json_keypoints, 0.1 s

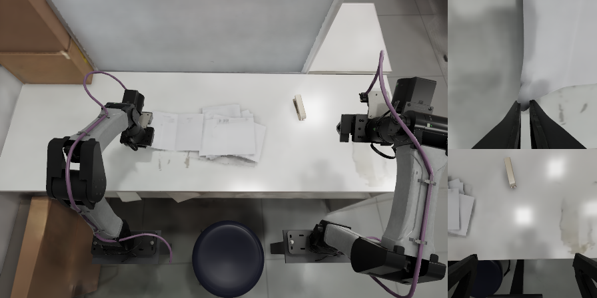R 276 -356 310, 44 0 -90, -2 -100 -2, 90. L 335 281 51, 3 0 -100, -10 -99 -1, 8. Camera -28 8 952, 36 -2 -93, -1 -100 1
{"right": {"points": [222.4, -356.4, 417.8, 276.8, -301.1, 311.1, 274.4, -410.6, 309.3]}, "left": {"points": [331.5, 280.4, 171.0, 333.2, 266.8, 51.0, 336.1, 294.7, 51.1]}}

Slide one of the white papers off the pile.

{"left": {"points": [324.2, 318.9, 163.0, 330.1, 308.6, 43.1, 331.1, 328.6, 43.2]}}
